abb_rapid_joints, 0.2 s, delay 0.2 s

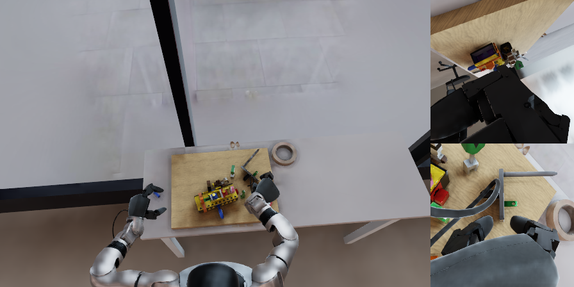R joints -48 -37 56 21 59 46 -77, 393 -187 74, 62 17 -77, 62 -70 35, 24, tips -11 61 126, -12 93 124, -47 34 57. L joints -31 84 -66 -1 -38 -20 35, 309 188 152, 28 -88 -38, 91 11 41, 54, tips 30 45 122, 32 108 127, 51 33 44. Camera -41 -21 1173, 49 0 -87, -3 -100 -2
T_ROB_R: MoveAbsJ [-48.1,-36.9,56.3,21.5,59.4,46.3,-76.7], vmax, fine, tool0;
T_ROB_R: g_MoveTo 24.5;
T_ROB_R: Set_thumb [-11.3,60.6,126.4];
T_ROB_R: Set_index [-11.9,93.3,124.0];
T_ROB_R: Set_middle [-47.3,34.5,56.9];
T_ROB_L: MoveAbsJ [-31.0,83.9,-66.0,-1.3,-37.9,-19.9,34.7], vmax, fine, tool0;
T_ROB_L: g_MoveTo 53.7;
T_ROB_L: Set_thumb [29.5,44.9,121.5];
T_ROB_L: Set_index [31.9,107.9,127.3];
T_ROB_L: Set_middle [51.0,33.2,44.4];

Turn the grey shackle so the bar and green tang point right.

T_ROB_R: MoveAbsJ [-48.4,-36.4,56.6,21.4,58.8,46.6,-76.5], vmax, fine, tool0;
T_ROB_R: g_MoveTo 21.3;
T_ROB_R: Set_thumb [-11.4,60.4,126.4];
T_ROB_R: Set_index [-11.9,93.4,124.1];
T_ROB_L: MoveAbsJ [-30.9,83.9,-66.0,-1.2,-37.9,-19.9,34.7], vmax, fine, tool0;
T_ROB_L: g_MoveTo 60.4;
T_ROB_L: Set_thumb [29.3,45.6,121.5];
T_ROB_L: Set_index [31.8,107.3,127.2];
